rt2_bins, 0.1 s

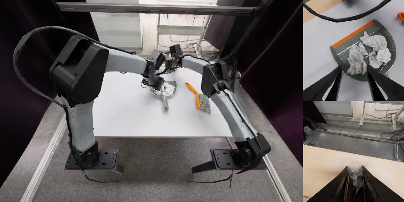R 660 -74 -8, 71 16 -69, 21 -98 -1, 31. L 387 37 57, 41 -22 -88, -49 -87 -1, 57. Camera -83 65 553, 58 -1 -81, 0 -100 1

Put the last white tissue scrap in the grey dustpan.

0 128 128 128 128 128 128 186 127 143 140 127 125 136 104
